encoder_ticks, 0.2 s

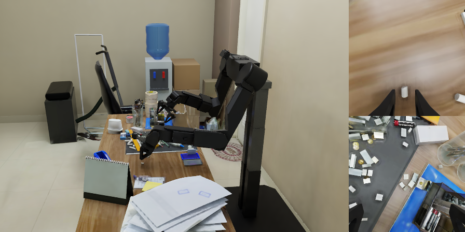R joints -12 20 8 -105 -11 21 79, 446 -228 101, 57 0 -82, 48 -81 33, 99. L joints 32 -14 -14 68 20 -8 -68, 575 225 45, 47 -12 -88, -25 -97 0, 22. Camera 533 1733 824, -8 -94 -34, -100 9 0
1914,2275,2142,853,1928,2293,2942,99,2410,1892,1888,2817,2274,1956,1279,22

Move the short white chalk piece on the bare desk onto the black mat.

1914,2275,2142,853,1928,2293,2942,99,2406,1895,1888,2809,2268,1966,1291,23
